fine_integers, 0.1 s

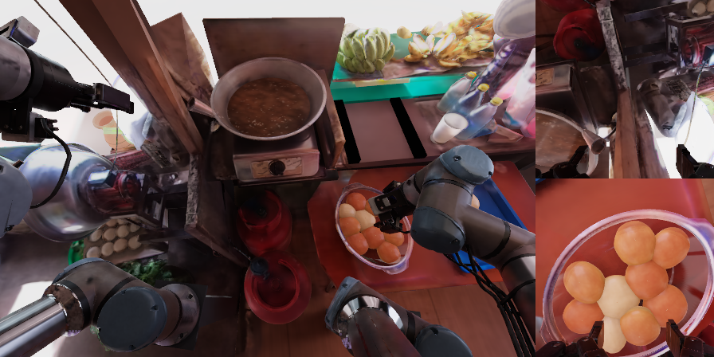R 323 -271 169, 1 15 -99, -98 17 2, 65. L 374 371 513, 49 1 -87, -1 100 1, 87. Camera 73 2 843, 45 9 -89, 11 -99 -5
32300,-27113,16920,-19516,23276,1662,6500,37423,37124,51334,-66,26242,138,8743

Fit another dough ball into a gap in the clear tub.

32372,-27689,17455,-19256,23505,1582,6520,37422,37124,51336,-67,26241,138,8760
